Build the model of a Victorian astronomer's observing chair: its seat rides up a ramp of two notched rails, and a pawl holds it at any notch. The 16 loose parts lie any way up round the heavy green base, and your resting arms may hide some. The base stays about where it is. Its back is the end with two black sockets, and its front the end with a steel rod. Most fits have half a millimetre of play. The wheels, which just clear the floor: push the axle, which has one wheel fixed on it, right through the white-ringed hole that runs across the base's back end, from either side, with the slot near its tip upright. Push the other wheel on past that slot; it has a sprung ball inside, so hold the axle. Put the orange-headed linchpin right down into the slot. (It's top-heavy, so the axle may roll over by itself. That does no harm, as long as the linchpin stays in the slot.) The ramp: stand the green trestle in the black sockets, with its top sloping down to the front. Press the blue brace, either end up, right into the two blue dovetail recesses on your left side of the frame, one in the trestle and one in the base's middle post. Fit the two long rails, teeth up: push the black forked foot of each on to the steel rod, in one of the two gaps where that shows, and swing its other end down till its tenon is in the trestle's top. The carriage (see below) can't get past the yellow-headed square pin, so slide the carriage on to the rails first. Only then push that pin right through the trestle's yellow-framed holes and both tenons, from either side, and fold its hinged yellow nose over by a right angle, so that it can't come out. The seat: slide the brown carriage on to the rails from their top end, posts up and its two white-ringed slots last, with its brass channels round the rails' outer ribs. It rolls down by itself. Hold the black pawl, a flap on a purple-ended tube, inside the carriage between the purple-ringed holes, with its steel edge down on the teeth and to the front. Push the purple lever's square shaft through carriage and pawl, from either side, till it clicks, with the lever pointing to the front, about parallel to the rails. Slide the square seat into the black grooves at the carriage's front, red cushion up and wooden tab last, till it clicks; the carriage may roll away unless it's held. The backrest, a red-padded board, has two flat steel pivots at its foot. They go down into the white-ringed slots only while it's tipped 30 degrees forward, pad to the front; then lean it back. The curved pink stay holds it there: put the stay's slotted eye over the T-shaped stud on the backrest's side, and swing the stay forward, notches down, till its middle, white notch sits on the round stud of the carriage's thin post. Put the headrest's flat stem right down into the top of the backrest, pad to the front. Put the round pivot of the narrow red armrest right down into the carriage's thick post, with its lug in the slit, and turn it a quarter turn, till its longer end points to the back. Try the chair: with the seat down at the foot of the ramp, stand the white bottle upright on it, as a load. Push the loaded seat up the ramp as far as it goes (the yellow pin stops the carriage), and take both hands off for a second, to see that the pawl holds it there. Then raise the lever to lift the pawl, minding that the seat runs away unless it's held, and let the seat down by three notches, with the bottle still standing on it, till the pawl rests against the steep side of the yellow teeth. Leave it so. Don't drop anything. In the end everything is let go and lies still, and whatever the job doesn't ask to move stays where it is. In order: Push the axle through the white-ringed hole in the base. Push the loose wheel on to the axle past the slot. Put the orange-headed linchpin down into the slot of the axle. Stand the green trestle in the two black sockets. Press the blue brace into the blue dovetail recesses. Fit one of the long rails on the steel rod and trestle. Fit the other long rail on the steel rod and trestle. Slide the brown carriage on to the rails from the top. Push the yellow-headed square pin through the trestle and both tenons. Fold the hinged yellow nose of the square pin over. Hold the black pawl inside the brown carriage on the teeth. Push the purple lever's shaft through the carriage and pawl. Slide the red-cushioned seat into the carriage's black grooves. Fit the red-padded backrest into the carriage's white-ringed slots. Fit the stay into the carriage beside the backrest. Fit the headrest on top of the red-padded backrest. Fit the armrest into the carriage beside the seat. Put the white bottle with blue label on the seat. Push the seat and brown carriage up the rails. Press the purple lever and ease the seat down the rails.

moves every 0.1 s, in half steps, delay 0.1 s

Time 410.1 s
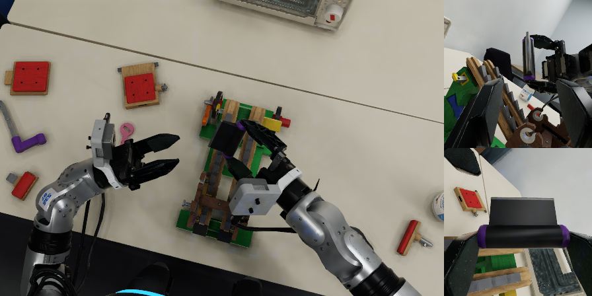C575 R500653295433514573537421549067e558643225 L482657292592469523505451413046e425682240

R495484495509500504490 L524492488503504497500
R495484495509500502490 L524490488505504497500
R495488495506500501490 L518494490506504499500
R495492497 L514496491
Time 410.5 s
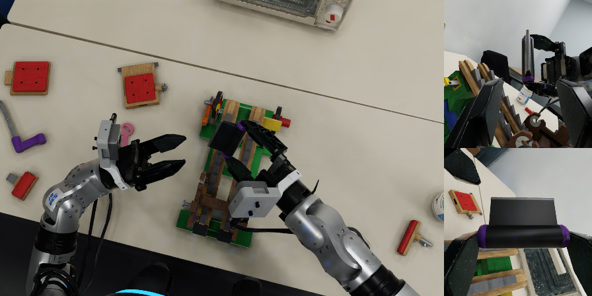C575 R500652295433511574538420546067e559643225 L484656291591467523504451413046e427682240

R496494499 L510498492
R496494499 L510498492
R496494499 L510498492
R496494499 L510498492
R496492499 L510498492
R495492497 L510498492
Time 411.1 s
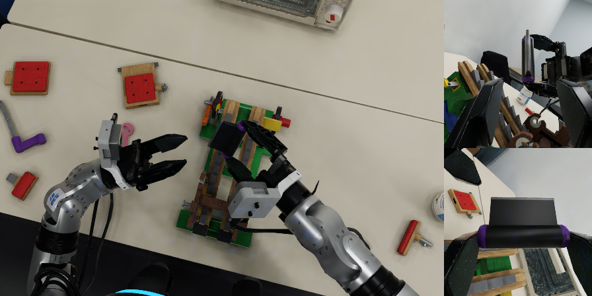C575 R500652295434511574538420546067e559643224 L485656291592467522504452413046e427682241

R496492499 L508498492
R496494499 L505498495
R496494499 L503498497
R496494499
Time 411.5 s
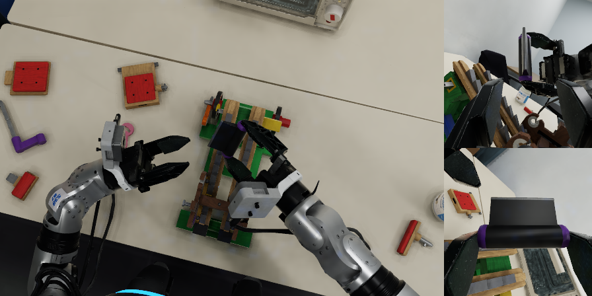C575 R500652295434511574538420546067e559643224 L485655291592467521503453412046e427682241

R495494497
R495494497
R496494499
R496494499
R496494499
R496494499
R496494499
R496496499
R498498498
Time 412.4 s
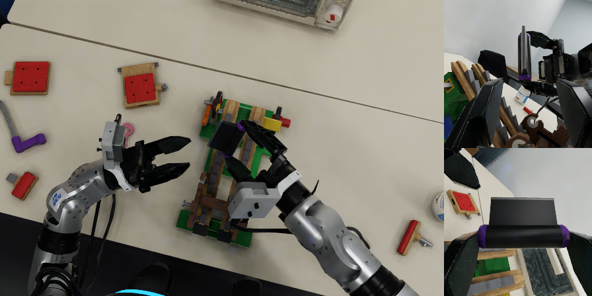C575 R500651295433510574538419545067e559643224 L486655290592467521503453412046e428682241

hold
hold
L520498506498502498477
L535496511495502497477
L540498512493502497488
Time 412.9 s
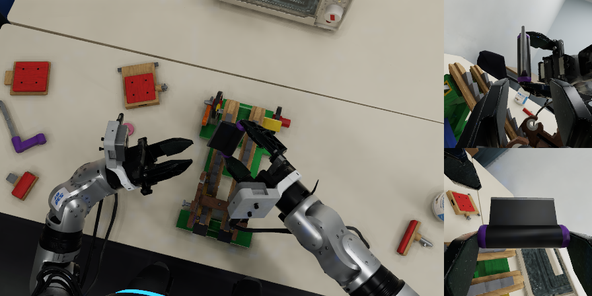C575 R500651295433510574538419545067e559643225 L489654291592465520501453412025e429683242

L525504509494500501500
L520502508
L520500506
L520498506
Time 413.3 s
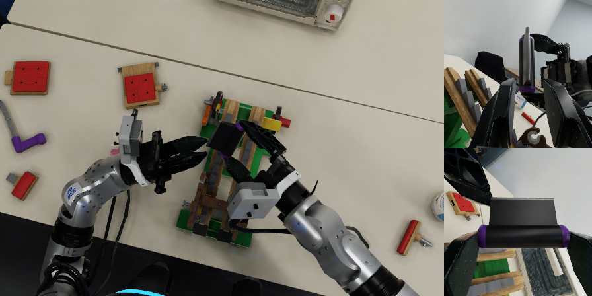C575 R500651294433509574538419545067e559643225 L493653292592466520501451413023e432683245

L517498504
L515498505
L515500505
L515500505
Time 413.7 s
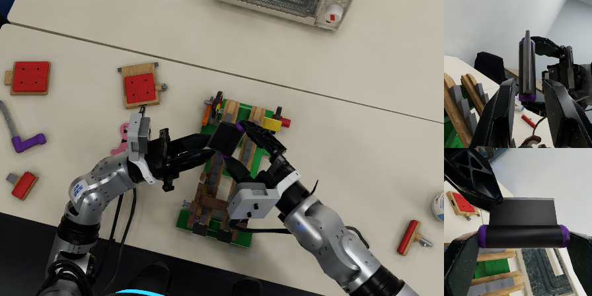C575 R500651294433509574538419545067e559643225 L496652293592466520501451413023e434683246

L513500503
L509502502
L504504501
L502504502
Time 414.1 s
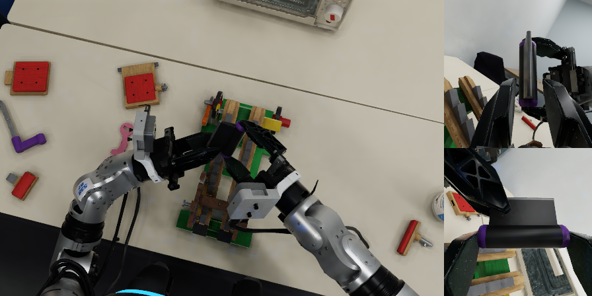C575 R500651294433509574538419545067e559643225 L497652293592466521501451413023e435683247

hold
L500502500498500500476
L500500500500500500476
L500500500500500500491
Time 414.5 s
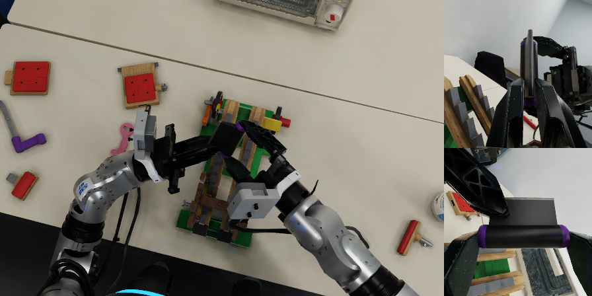C575 R500651294433509574538419545067e559643225 L497652293592466521502451413007e435683247

L500500500500500500494
L500500500500500500494
L500500500500500500494
R500500500500500500514
R500500498500500500514
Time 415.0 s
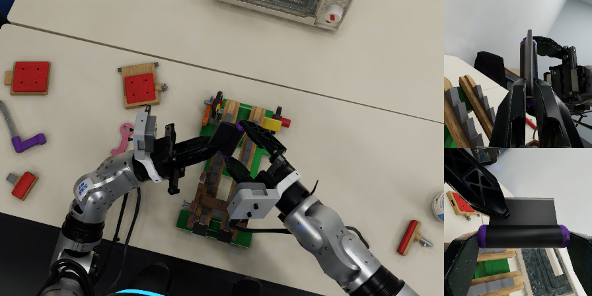C575 R500651294433509574538419545068e559643224 L497652293592466521502451413007e435683247

R508498490500500500511
R516498482
R521498477
R518496478
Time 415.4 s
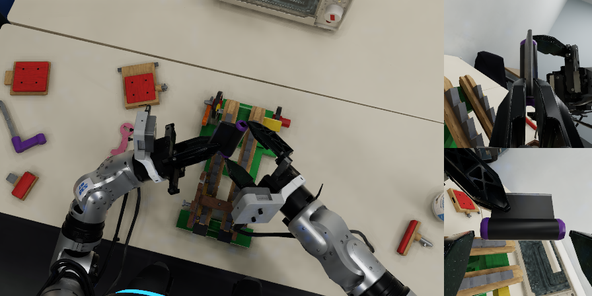C575 R503651292434510574537418544079e559641221 L497652293592466521502451413007e435683247

R514494480
R513496483
R511498485
R511498487
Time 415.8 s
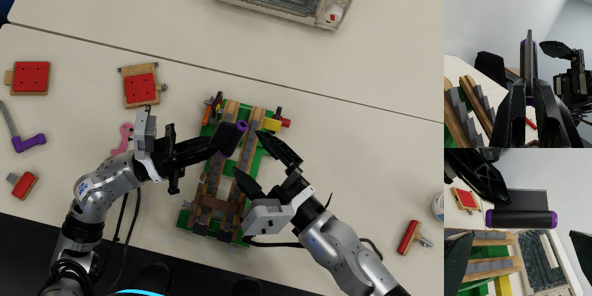C575 R505651289433509574537418544079e560638217 L497652293592466521502451413007e435683247

R510498490
R512498489
R508500492
R505500497
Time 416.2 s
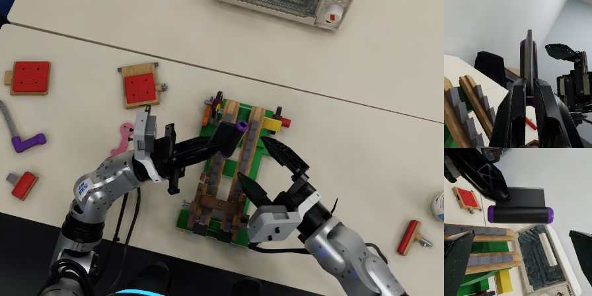C575 R507650287433509574537418544079e560637215 L497652293592466521502451413007e435683247

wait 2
R502504502
R502504502
R502504502
R502504502
R502504502
hold
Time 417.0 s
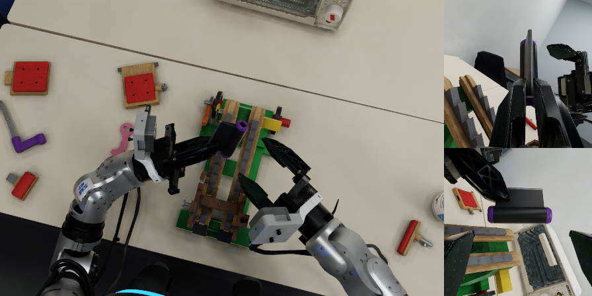C575 R507650287433509574538418544079e560636214 L497652293592466521502451413007e436683247

R498502492510498490500 L509486502493498497494
R496502482524492478500 L520472506489494496494
R494502481532490470500 L526466506483492496494
R492502483534492470500 L526472506481492498494
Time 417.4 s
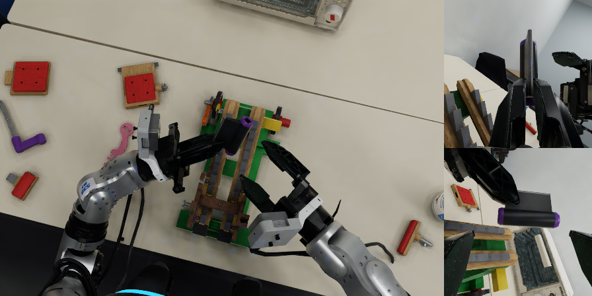C575 R506650285432507573529411536079e560636214 L500649294591467526504446416007e438683248

R496500491536496469500 L527482502478494503494
R498498492536498469500 L528486498479494505494
R505496497536502469500 L529488491479496507494
R510496498536504469500 L530490487479498509494
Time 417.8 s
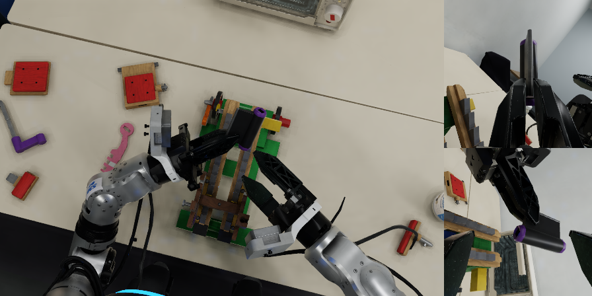C575 R506649283432504573512402516079e560635213 L505647295590473535510436424007e443683249

R516496498536506469500 L531496481480500511494
R518494498536508469500 L532500476480502513494
R522494499536510469500 L528502471483504514494
R525492501534512470500 L528502469485504516494
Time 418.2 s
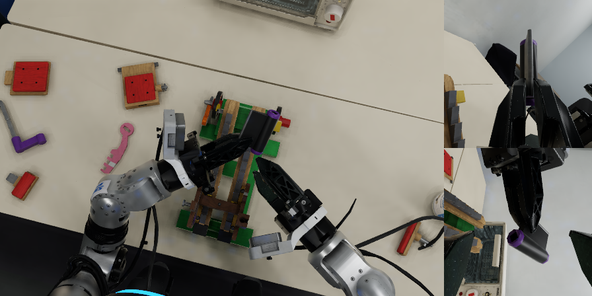C575 R509648283435500576495400495079e560633211 L509646293591484539517428432007e448682251

R531492501534516470500 L521504473489504513494
R535492500532518468500 L516502478494504508494
R537492500530518469500 L510502488497504505494
R535494500526518471500 L506500492
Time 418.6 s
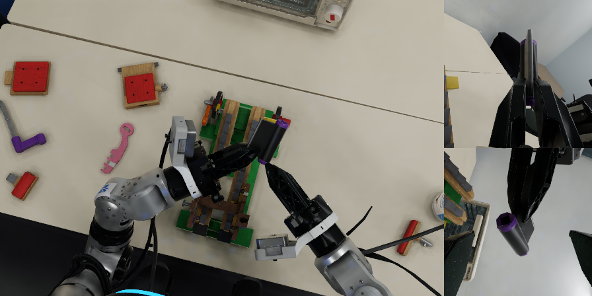C575 R515647283443496582475406477079e559630208 L511647290591491540521426436007e449682251

R527496500518512480500 L506500492
R522498499514510482479 L505500495e514502497
R520500498511510483479 L505500495e516502496
R520502498509510486488 L503500497
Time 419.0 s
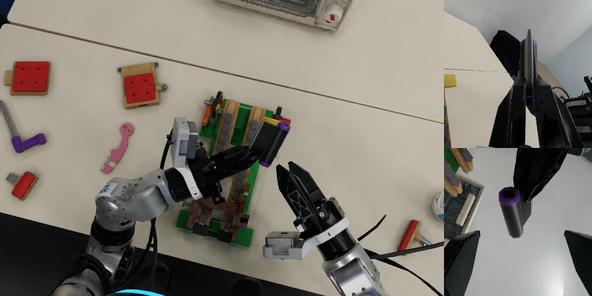C575 R519646283448493585463412470061e559627207 L512646289592491538519426435007e450682251

R518500498509510486500
R518502498510508488500
R516502498508508488500
R516502498506508488500
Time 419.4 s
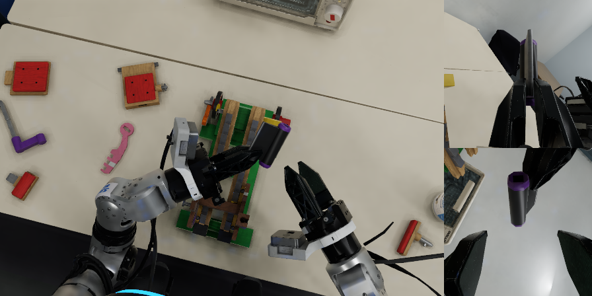C575 R522645283452492587456416467059e558626206 L512646289592492538520426435007e451682251

R510502498502506491500
R506504499
R502506500
R504506499
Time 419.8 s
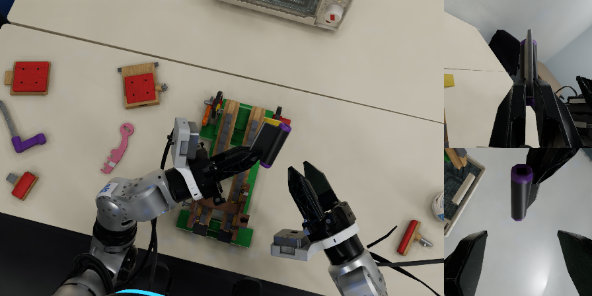C575 R523644283453491588453418467059e558625206 L512647289592492538520426435007e451682251

R504506499
R504506499
R504506499
R502506500
R502504500
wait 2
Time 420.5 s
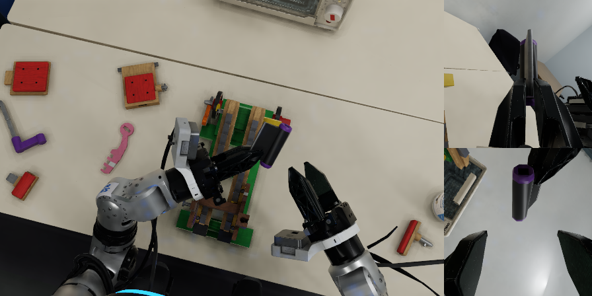C575 R523645283453492588452418468059e558626206 L512647289592492538520426435007e451682251

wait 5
R489500517500500500477
R482500529498500500477
R477494534500498500488
R482494531
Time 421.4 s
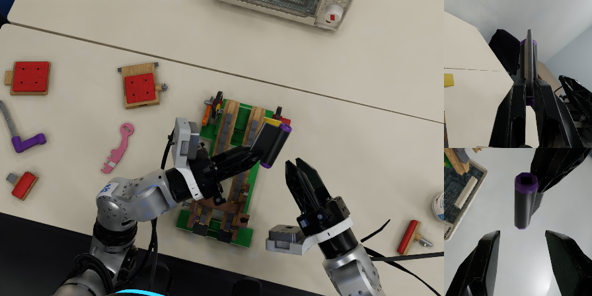C575 R521646286453493588453417469036e559630208 L512647289592492538520426435007e451682251

R485494526
R488492519
R491492516
R491492514
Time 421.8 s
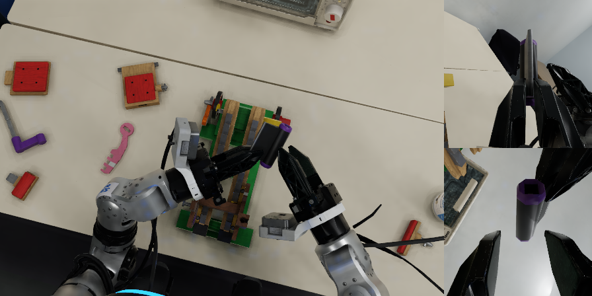C575 R519646290453494588452418470036e560634211 L512647289592492538520426435007e451682251

R489492517
R489490515
R490492512
R495494505
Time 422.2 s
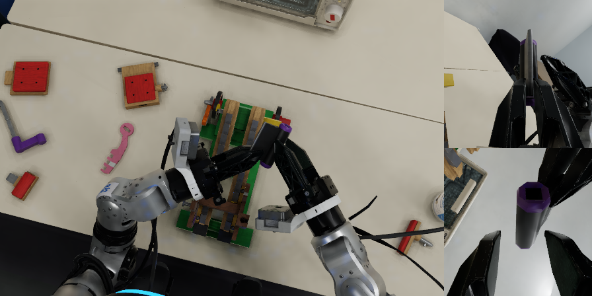C575 R518646293453494588452418469036e560637213 L512647289592492538520426435007e451682251

R497494503
R496492501
R496492501
R496492501
R496492501
R496492501
R496492501
R496492501
